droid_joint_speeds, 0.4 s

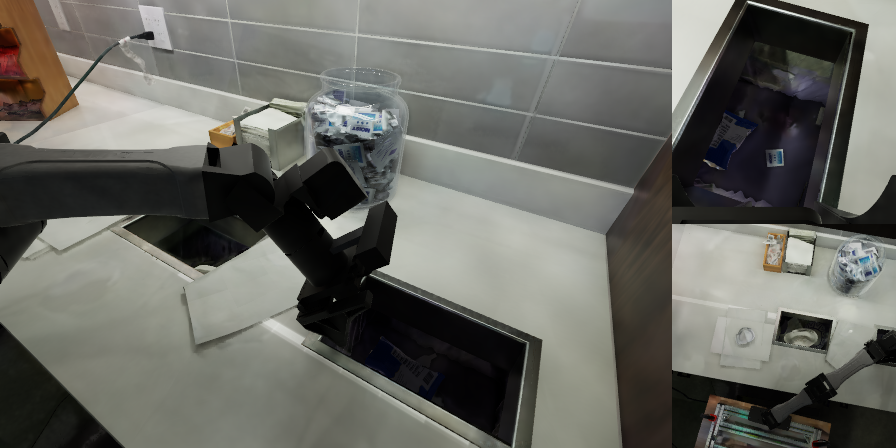R joints -42 144 140 -50 18 20, 412 -424 19, 20 -60 -77, -93 -36 3, 54. Camera 165 -571 410, 66 44 -60, 57 -82 3

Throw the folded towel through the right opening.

[0.16, -0.45, -0.43, -0.80, 0.18, 1.15, 0.39]
